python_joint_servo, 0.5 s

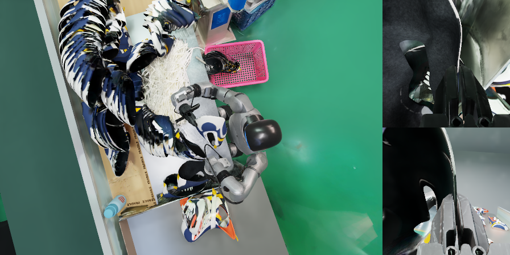R joints -45 -43 -4 7 85 26 76, 237 -102 380, -25 79 56, 97 21 14, 3. L joints -127 49 -132 -30 -1 5 -76, 240 179 106, 19 53 -83, -30 83 46, 3. Camera 263 -59 1322, -1 -4 -100, -96 28 0
right.servo_j([-0.779, -0.755, -0.065, 0.115, 1.492, 0.448, 1.324])
right.gripper.move(0.003)
left.servo_j([-2.210, 0.862, -2.302, -0.518, -0.014, 0.084, -1.324])
left.gripper.move(0.003)

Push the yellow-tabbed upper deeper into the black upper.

right.gripper.move(0.000)
left.servo_j([-2.209, 0.865, -2.305, -0.529, -0.003, 0.088, -1.317])
left.gripper.move(0.020)
